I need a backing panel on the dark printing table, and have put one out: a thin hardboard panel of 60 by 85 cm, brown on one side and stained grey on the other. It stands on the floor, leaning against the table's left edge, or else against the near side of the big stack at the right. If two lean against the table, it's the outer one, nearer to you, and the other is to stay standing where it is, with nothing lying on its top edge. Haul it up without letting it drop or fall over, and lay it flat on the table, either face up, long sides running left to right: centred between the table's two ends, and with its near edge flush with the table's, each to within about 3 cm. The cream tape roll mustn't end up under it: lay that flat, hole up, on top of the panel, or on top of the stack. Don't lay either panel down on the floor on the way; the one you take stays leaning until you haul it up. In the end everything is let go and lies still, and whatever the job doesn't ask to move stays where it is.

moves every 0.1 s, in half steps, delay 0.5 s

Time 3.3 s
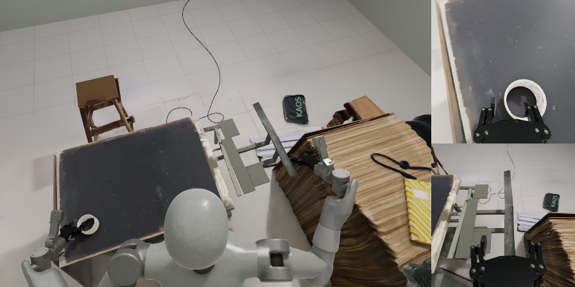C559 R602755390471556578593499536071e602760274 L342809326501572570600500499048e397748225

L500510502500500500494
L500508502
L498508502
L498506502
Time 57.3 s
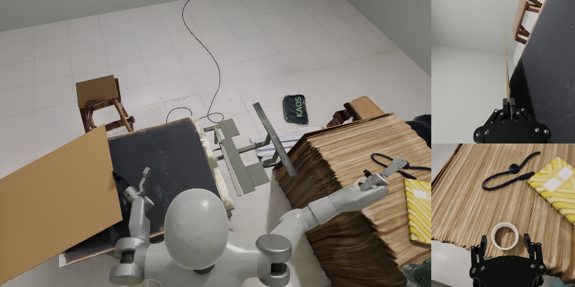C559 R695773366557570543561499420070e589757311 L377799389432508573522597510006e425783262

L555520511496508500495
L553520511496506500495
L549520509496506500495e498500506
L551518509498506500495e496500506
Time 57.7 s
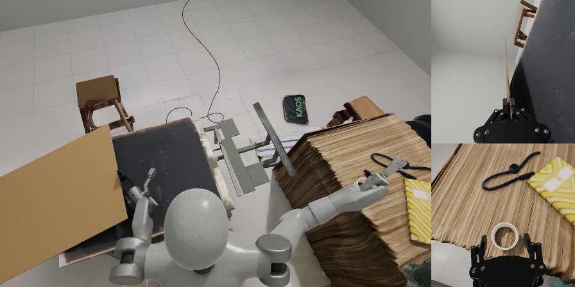C559 R695773366557570543561499420070e589757311 L382801391434506575519598509006e426783263

L551516509498508500495
L551516511496508500495
L551516511496508500495
L551516509498506500495
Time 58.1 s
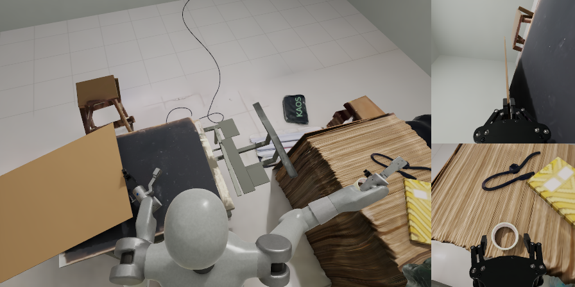C559 R695773366557570543561499420070e589757311 L388802393436506577518598508005e426783264

L553518509498508500495
L551518509496508500495
L549516509496506500495
L549518509496506500495e499500510
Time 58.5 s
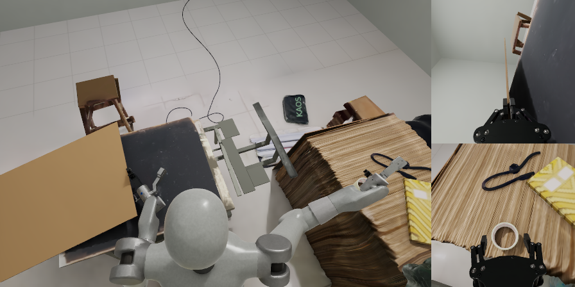C559 R695773366557570543561499420070e589757311 L393802395438505578516598507005e426783265

L546520508498508498495e496500508
L542518506496508500495
L540518506496506500495
L540518506496506498495
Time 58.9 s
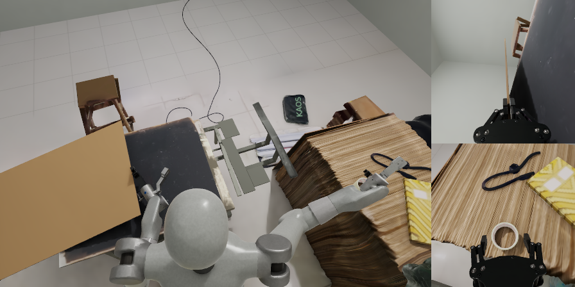C559 R695773366557570543561499420070e589757311 L398802396439503579515599507006e427784267

L538518504496506498495
L538518504496506498495
L540520504496506498495
L538520504496506498495e496500504
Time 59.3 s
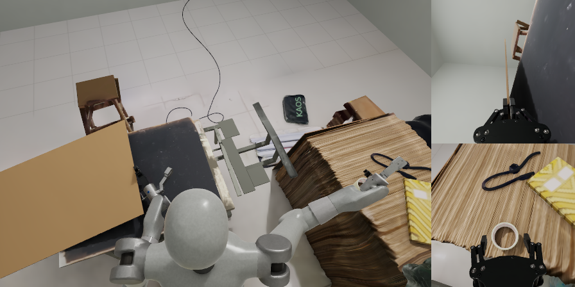C559 R695773366557570543561499420070e589757311 L401803398440503580514599507006e426784268

L538520502496506498495e494500504
L534520502496506500495
L534520502496506498495
L534518502496506498495
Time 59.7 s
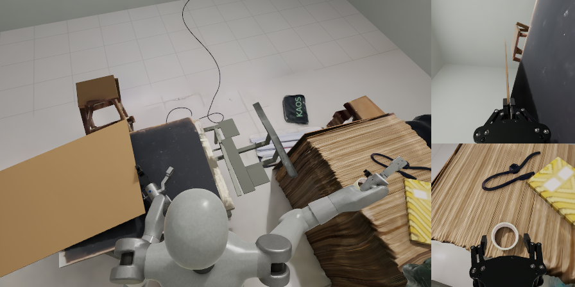C559 R695773366557570543561499420070e589757311 L403802398441503581514599507005e426784269

L534518502496506498495
L534520502496506498495
L534520502496506498495
L536520502496506498495
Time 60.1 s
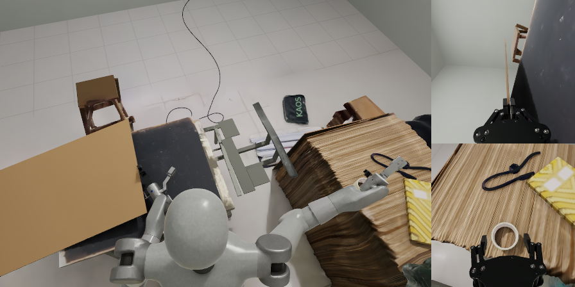C559 R695773366557570543561499420070e589757311 L405803399441502581513599507005e426784270

L536520502496506498495
L536518502496506498495
L536518500496506498495
L536520500496506498495
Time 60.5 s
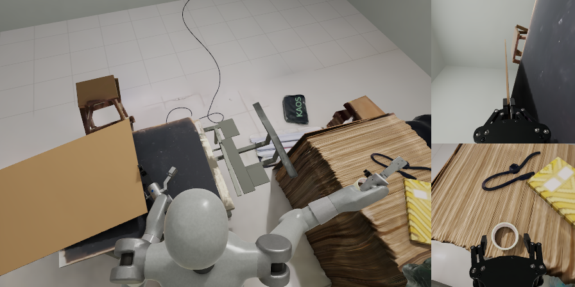C559 R695773366557570543561499420070e589757311 L406803399442502581513599507005e426784271

L534520500496506498495e498500502
L530518500496506498495e498500502
L526518501496504498495
L526518499496504498495
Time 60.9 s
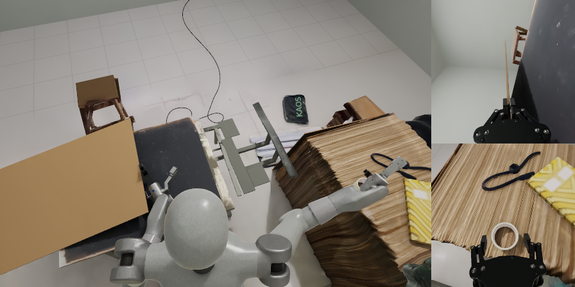C559 R695773366557570543561499420070e589757311 L407803400442502582513599507005e426784271

L526518499496504498496
L524518499496504498495
L524518499496504498496
L524518499496504498496
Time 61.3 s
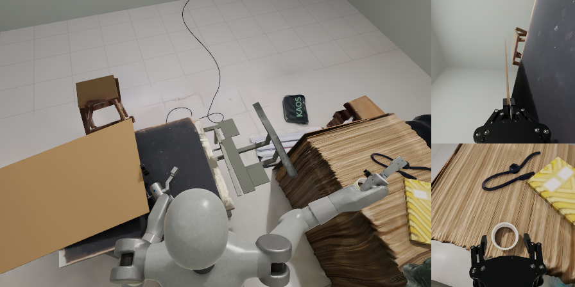C559 R695773366557570543561499420070e589757311 L408803400443502582513599507005e426784271

L524518499496504498496
L524518499496504498540
L524518499496504498540
L516516495496502498540
L506512494498500500531
L504508496498500500518
L502506498498500500509
hold
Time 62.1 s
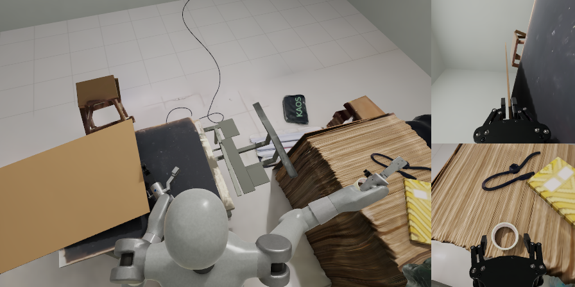C559 R695773366557570543561499420070e589757311 L411804401445503583514599506032e426784272

hold
hold
hold
L510496503
